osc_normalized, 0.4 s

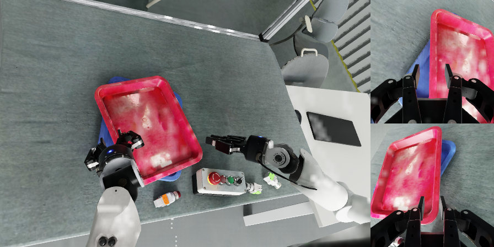R 385 42 112, 48 53 -70, 35 -85 -40, 31. L 392 342 98, 72 -11 -69, 29 -85 44, 45. Camera 127 503 748, 39 -47 -79, -17 -88 44

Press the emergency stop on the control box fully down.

[-0.337, 0.006, 0.055, -0.346, -0.024, 0.220, 0.28, 0.005, 0.193, 0.134, 0.000, 0.000, 0.000, -0.04]
